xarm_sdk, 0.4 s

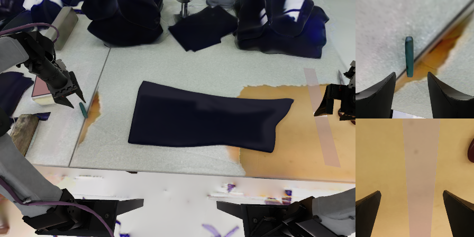R 343 -548 56, 35 -5 -93, -17 -99 -1, 87. L 383 416 56, 7 6 -100, 55 -84 -1, 44. Camera 69 1 568, 43 2 -90, 3 -100 -1
right.set_servo_cartesian([342.7, -548.5, 55.8, -179.7, -20.9, -9.8])
right.set_gripper_position(850)
left.set_servo_cartesian([382.6, 416.4, 55.5, -179.5, -5.3, 33.0])
left.set_gripper_position(434)

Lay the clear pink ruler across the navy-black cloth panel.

right.set_servo_cartesian([357.2, -564.7, 58.5, -179.7, -23.4, -9.6])
left.set_servo_cartesian([382.6, 416.5, 54.8, -179.5, -5.2, 33.0])
left.set_gripper_position(426)
